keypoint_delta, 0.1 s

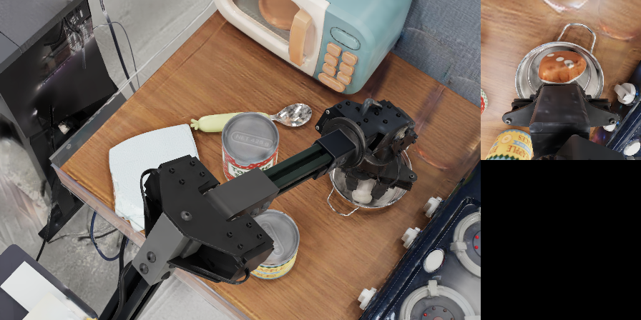R 152 832 356, 2 100 1, 94 -2 -35, 17. Camera 852, 0 91 42, 100 0 0

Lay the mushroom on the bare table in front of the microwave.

R499498501510499495488500503
